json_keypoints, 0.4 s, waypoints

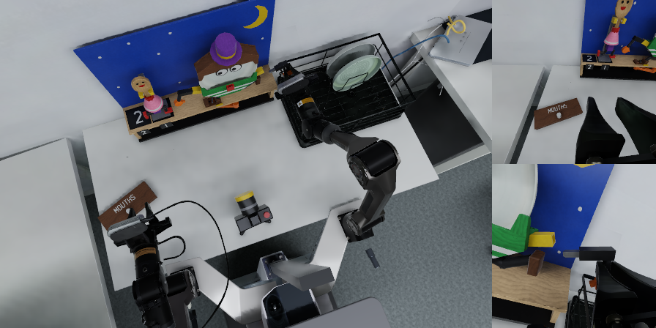R 524 -235 210, 100 1 -7, 3 -94 34, 11. L 215 307 265, 89 5 -45, 5 -100 -1, 35. Camera 23 72 1080, 26 -8 -96, -32 -95 0
{"right": {"points": [404.8, -235.4, 219.4, 523.9, -220.3, 205.3, 524.9, -248.9, 215.7]}, "left": {"points": [108.0, 301.1, 319.2, 216.2, 279.9, 264.6, 213.4, 334.4, 265.2]}}

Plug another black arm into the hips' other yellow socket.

{"right": {"points": [414.0, -227.7, 224.3, 533.9, -216.4, 220.6, 534.2, -235.3, 227.4]}, "left": {"points": [108.0, 301.1, 319.3, 216.2, 279.6, 264.6, 213.4, 334.8, 265.2]}}
